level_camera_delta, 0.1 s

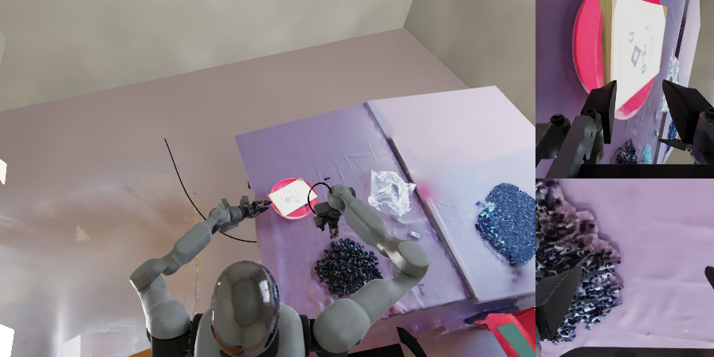R 282 1337 628, 0 100 0, -24 0 97, 98. L 6 1312 743, 73 46 50, 38 -89 26, 40. Camera 1450, 0 82 57, 100 0 0

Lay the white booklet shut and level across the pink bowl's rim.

R500500500500500500500 L481472485501501500519
